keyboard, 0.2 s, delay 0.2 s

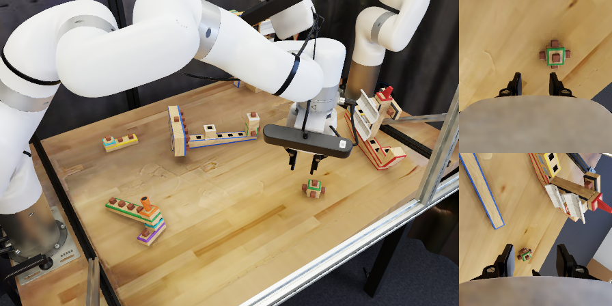R 207 437 940, 40 82 -42, 77 -54 -33, 48. L 178 599 675, -2 100 -1, 95 1 -30, 39. Camera 700, 0 64 77, 100 0 0

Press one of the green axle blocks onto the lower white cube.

R> a51 r1 w20 k3 e5 l10 L> d3 f19 s2 x1
